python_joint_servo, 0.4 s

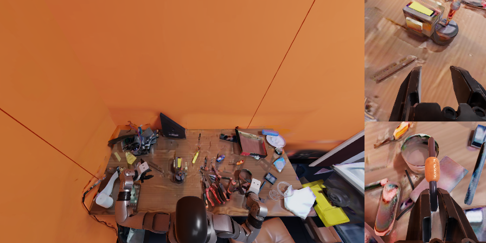R joints 1 -40 -55 -22 75 90 -29, 214 -374 109, 63 -28 -72, -41 -91 0, 9. L joints -15 85 11 5 -37 29 -81, 260 247 179, 32 -63 -71, -88 -48 2, 34. Camera -65 17 1072, 65 4 -76, 3 -100 -3
right.servo_j([0.012, -0.702, -0.966, -0.381, 1.314, 1.573, -0.505])
right.gripper.move(0.009)
left.servo_j([-0.257, 1.480, 0.189, 0.086, -0.643, 0.513, -1.410])
left.gripper.move(0.034)

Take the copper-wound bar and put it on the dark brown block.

right.servo_j([0.159, -0.642, -0.772, -0.314, 1.098, 1.222, -0.371])
right.gripper.move(0.000)
left.servo_j([-0.220, 1.542, 0.159, 0.094, -0.729, 0.468, -1.358])
